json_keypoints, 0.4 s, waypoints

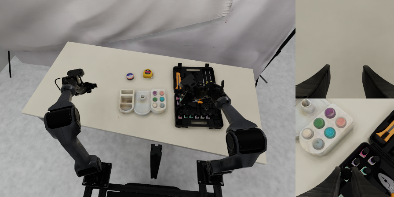R 358 -165 168, 41 37 -83, 65 -76 -2, 14. L 415 386 136, 36 9 -93, 24 -97 0, 39. Camera -132 15 962, 51 1 -86, 0 -100 -2
{"right": {"points": [308.9, -210.0, 268.2, 346.7, -152.5, 168.4, 368.6, -178.1, 167.6]}, "left": {"points": [371.3, 374.3, 247.2, 421.7, 356.7, 135.8, 407.3, 414.3, 135.9]}}

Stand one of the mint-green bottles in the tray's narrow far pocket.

{"right": {"points": [359.4, -52.8, 260.2, 406.6, 2.9, 164.4, 419.9, -12.0, 164.4]}, "left": {"points": [371.3, 374.2, 247.4, 421.9, 356.5, 136.0, 407.4, 414.6, 136.2]}}
